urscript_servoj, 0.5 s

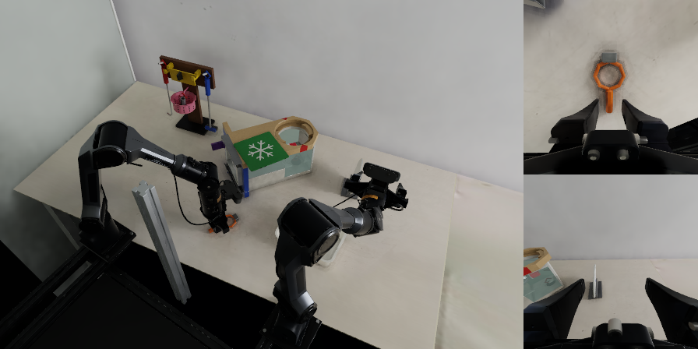R joints -28 85 -36 -51 -35 38, 396 -396 203, 94 -1 -34, -1 -100 0, 99. L joints -51 109 -60 -1 47 -24, 177 24 29, 0 1 -100, -55 -84 -1, 37. Camera -352 -370 993, 60 27 -75, 41 -91 0
servoj([-0.4897, 1.4873, -0.6223, -0.8943, -0.6084, 0.6564]) # right
rq_move(1) # right
servoj([-0.8842, 1.9085, -1.0558, -0.0101, 0.8163, -0.4111]) # left
rq_move(161) # left

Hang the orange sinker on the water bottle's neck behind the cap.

servoj([-0.8823, 1.9386, -1.0210, -0.0114, 0.7531, -0.4141]) # left
rq_move(159) # left
